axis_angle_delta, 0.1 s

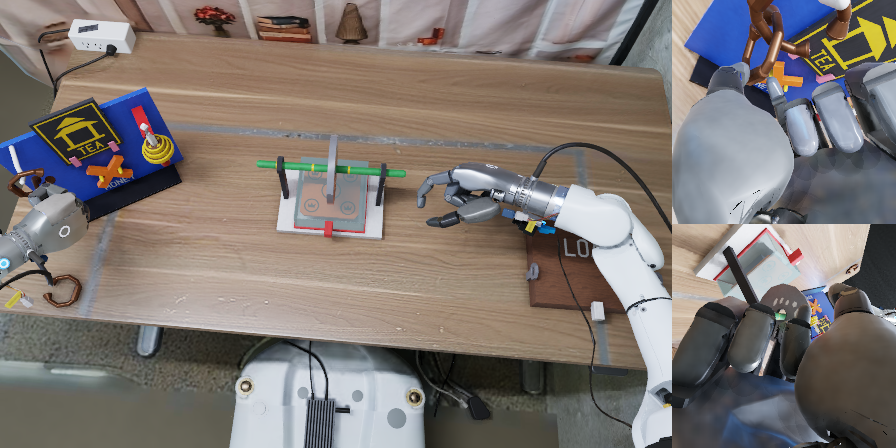R 493 -158 198, -34 66 -67, -91 -41 7, 25, tips -60 -146 231, -57 -180 230, -28 -136 138, -7 -141 132, 7 -153 121. L 491 520 163, 70 56 -44, 63 -78 2, 22, tips -63 151 219, -63 182 219, -32 148 126, -15 158 120, 5 161 111. Camera 110 -17 1036, 39 2 -92, 5 -100 0

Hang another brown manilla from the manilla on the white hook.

right rotation: -0.34 -0.03 -0.94 0.1; gripper: 2.8; thumb: 0.0 -0.1 0.0; index: 0.0 0.1 0.0
left position: 0.0 0.0 0.0; rotation: 0.09 0.35 -0.93 0.1; gripper: 2.6
